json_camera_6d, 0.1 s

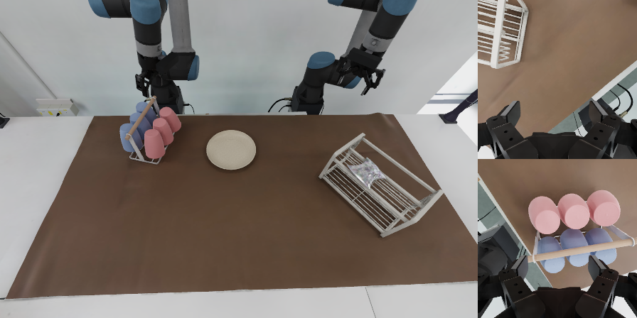R -324 -266 805, -26 52 81, -36 73 -58, 75. L 415 -264 789, -3 55 83, -76 -55 34, 85. Camera 801, 2 -57 -82
{"right": {"position": [-0.324, -0.266, 0.805], "rotation": [0.895, 0.445, -0.004, -0.364, 0.726, -0.583], "gripper": 0.075}, "left": {"position": [0.415, -0.264, 0.789], "rotation": [-0.648, 0.624, -0.436, -0.761, -0.550, 0.343], "gripper": 0.085}}

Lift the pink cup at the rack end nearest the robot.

{"right": {"position": [-0.303, -0.268, 0.822], "rotation": [0.953, 0.106, 0.284, 0.076, 0.822, -0.564], "gripper": 0.075}, "left": {"position": [0.415, -0.264, 0.789], "rotation": [-0.648, 0.625, -0.436, -0.761, -0.550, 0.343], "gripper": 0.085}}
